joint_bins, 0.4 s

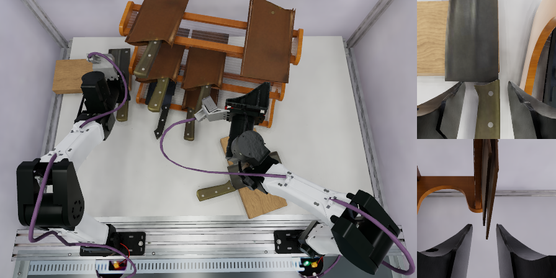R joints 47 92 51 51 58 -102, 383 -134 293, 98 -19 9, -8 6 100, 30. L joints -1 104 62 15 -4 -1, 507 307 98, 89 5 -46, 5 -100 -1, 50. Camera 56 15 885, 31 -2 -95, -1 -100 1

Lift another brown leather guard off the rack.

128 128 128 128 128 129 80 128 128 127 129 128 128 136
